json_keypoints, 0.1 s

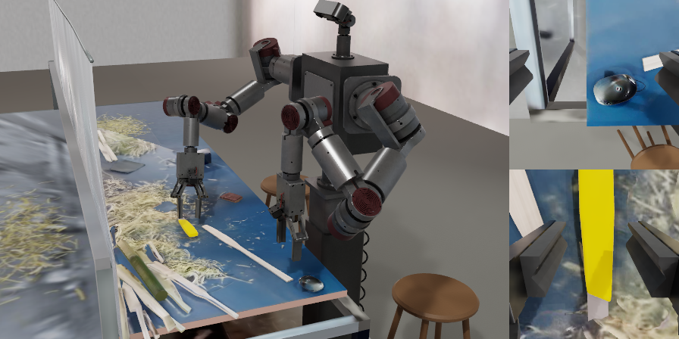R 452 -34 49, 14 29 -95, 99 -2 14, 45. L 320 461 139, 0 -3 -100, 0 -100 3, 82. Camera 851 1678 841, -32 -88 -34, -94 34 0
{"right": {"points": [435.5, -68.8, 162.8, 419.5, -33.6, 44.5, 484.4, -34.7, 53.6]}, "left": {"points": [319.8, 463.8, 259.4, 319.7, 409.5, 140.7, 320.2, 511.8, 138.1]}}

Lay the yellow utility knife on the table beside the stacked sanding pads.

{"right": {"points": [436.3, -69.0, 161.1, 419.5, -33.3, 43.1, 484.9, -34.3, 52.0]}, "left": {"points": [319.7, 463.8, 259.3, 319.7, 409.7, 140.6, 320.0, 512.1, 138.1]}}
